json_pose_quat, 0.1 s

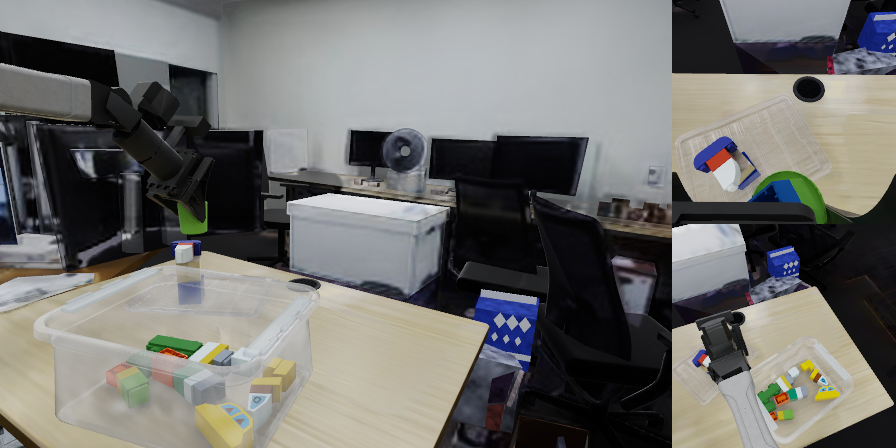R 515 84 229, 74 9 -66, 11 -99 -1, 55. Camera 75 -589 401, 79 57 -23, 60 -80 3
{"arm": {"position": [0.515, 0.084, 0.229], "rotation": [0.028, -0.911, -0.049, -0.410], "gripper": 0.055}}

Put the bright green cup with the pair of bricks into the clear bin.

{"arm": {"position": [0.474, 0.005, 0.238], "rotation": [-0.004, -0.908, 0.008, -0.418], "gripper": 0.014}}
